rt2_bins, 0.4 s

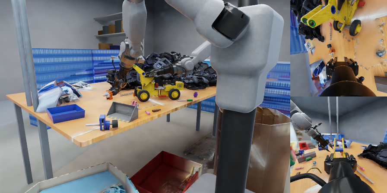R 560 1 151, 55 81 -22, 83 -56 0, 55. L 603 187 83, 58 -9 -81, -80 14 -58, 34. Camera -249 853 295, 67 -71 -23, -73 -68 0

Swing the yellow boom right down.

0 133 135 127 86 156 125 214 128 128 128 128 128 128 156
